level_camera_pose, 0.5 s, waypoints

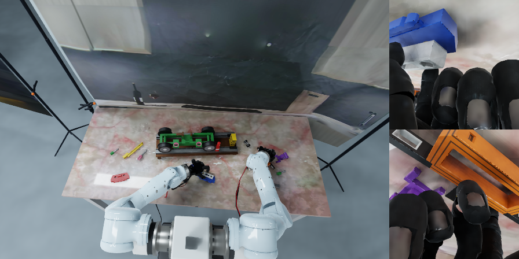R 436 1260 606, -13 97 22, -88 -1 -47, 37, tips -36 -115 202, -10 -164 192, -7 -127 125, 12 -123 117, 18 -112 91. L 66 1251 478, 65 70 -29, 42 -1 91, 31, tips -11 126 211, 7 155 200, 4 121 123, 13 120 110, 28 119 94. Camera 1274, 0 84 54, 100 0 0
R609815401487597522412499453037t500500500i500500500m500500500r500500500l500500500 L517813369565570471542499591031t500500500i500500500m500500500r500500500l500500500

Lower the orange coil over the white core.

R609806402487597523412500453000 L516813369565570471542499591033
